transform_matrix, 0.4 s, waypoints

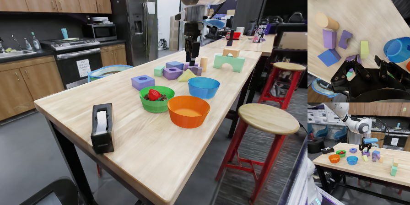R 550 -161 86, 0 0 -100, -77 64 0, 68. Camera 153 425 266, 65 -58 -49, -68 -74 -1
matrix: -0.643 -0.766 -0.004 0.550 -0.766 0.643 0.001 -0.161 0.002 0.004 -1.000 0.086; gripper: 0.068

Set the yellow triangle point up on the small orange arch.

matrix: -0.646 -0.764 -0.005 0.551 -0.764 0.646 0.006 -0.161 -0.001 0.007 -1.000 0.039; gripper: 0.067
